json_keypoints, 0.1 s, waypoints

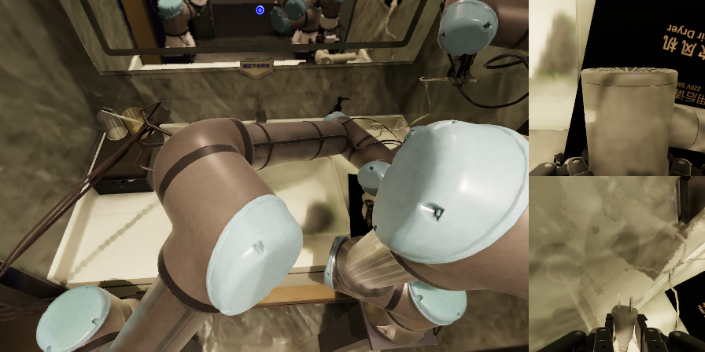R 445 -525 390, 12 -48 -87, -72 56 -41, 26. L 226 -367 62, -13 -1 -99, 1 -100 1, 66. Camera -115 9 777, 60 -5 -80, -7 -100 1
{"right": {"points": [430.3, -467.6, 494.3, 461.2, -537.6, 399.1, 428.3, -511.7, 380.4]}, "left": {"points": [241.0, -365.4, 181.0, 226.2, -409.6, 62.4, 225.5, -323.6, 61.6]}}

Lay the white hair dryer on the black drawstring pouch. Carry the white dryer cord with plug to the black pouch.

{"right": {"points": [430.0, -467.0, 488.1, 451.8, -530.0, 387.9, 437.5, -518.8, 379.7]}, "left": {"points": [239.5, -365.9, 169.8, 224.2, -389.5, 50.9, 223.8, -343.5, 50.8]}}
